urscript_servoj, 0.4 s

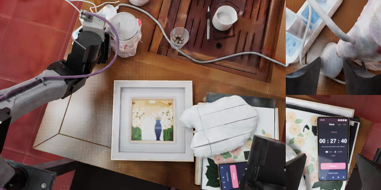R joints 2 65 54 -67 38 68, 199 -369 152, 19 -61 -77, -94 -34 3, 86. L joints -21 114 62 13 -19 -14, 476 171 42, 81 5 -58, 5 -100 -1, 38. Camera 198 -49 833, 19 5 -98, 26 -97 0
servoj([0.0418, 1.1405, 0.9459, -1.1635, 0.6629, 1.1802]) # right
rq_move(2) # right
servoj([-0.3625, 1.9813, 1.0889, 0.2253, -0.3337, -0.2422]) # left
rq_move(143) # left

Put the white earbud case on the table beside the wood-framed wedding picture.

servoj([0.0440, 1.1340, 0.9871, -1.1823, 0.6559, 1.1741]) # right
rq_move(0) # right
servoj([-0.3609, 1.9890, 1.0929, 0.2268, -0.3306, -0.2423]) # left
rq_move(145) # left
